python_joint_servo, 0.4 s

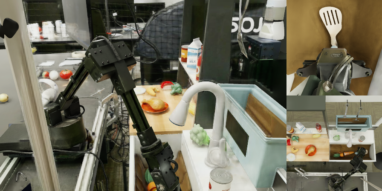R joints -41 45 16 1 30 43, 252 -218 34, 1 1 -100, -100 -9 -1, 21. Camera 196 -604 549, 3 92 -40, 100 -4 -2
arm.servo_j([-0.718, 0.790, 0.277, 0.012, 0.519, 0.756])
arm.gripper.move(0.021)

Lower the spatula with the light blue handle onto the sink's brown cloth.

arm.servo_j([-0.720, 0.805, 0.283, 0.007, 0.484, 0.755])
arm.gripper.move(0.010)
